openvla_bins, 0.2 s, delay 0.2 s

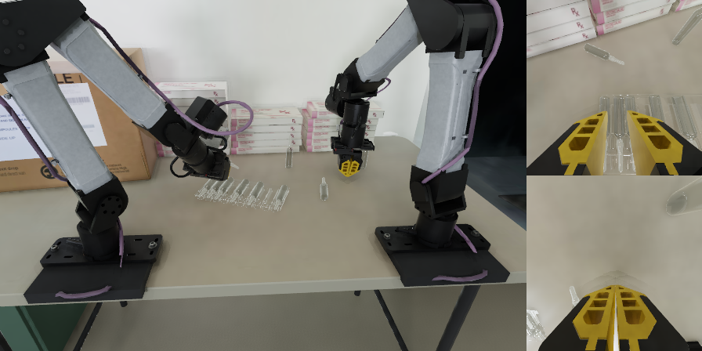R 225 -9 826, 0 88 47, 100 5 -9, 0. L -119 -8 783, 19 29 94, 96 14 -24, 25. Camera 411, 0 -88 -47

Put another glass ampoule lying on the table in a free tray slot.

116 131 118 129 129 128 108 119 118 133 126 114 122 86
